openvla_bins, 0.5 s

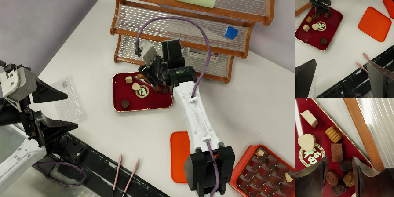R 13 -95 754, -53 -21 82, 61 -77 19, 38. L -193 27 451, 84 -19 51, 46 76 -46, 86. Camera 761, 0 -27 -96

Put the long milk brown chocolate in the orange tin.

128 128 128 127 128 129 114 128 128 128 128 128 128 255
